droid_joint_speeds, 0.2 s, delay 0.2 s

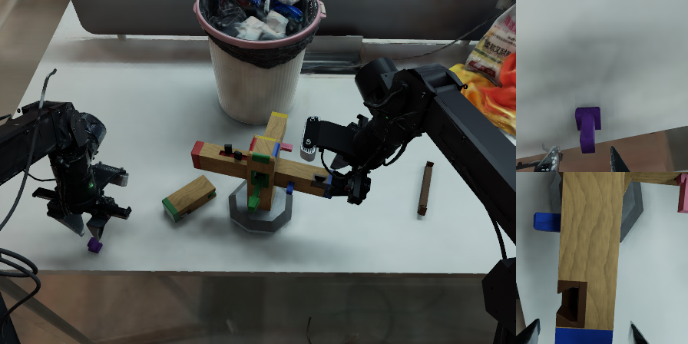R joints 18 115 111 -73 -18 -58, 399 -109 152, 6 35 -94, 98 -20 -1, 55. L joints 2 115 86 -74 -4 13, 317 330 49, -25 5 -97, -19 -98 -1, 30. Camera -2 12 716, 58 2 -81, 6 -100 2

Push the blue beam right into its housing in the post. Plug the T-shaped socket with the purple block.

[0.01, 0.01, -0.07, 0.09, 0.00, 0.01, 0.36, 0.00, 0.02, -0.10, 0.12, 0.00, 0.00, 0.67]
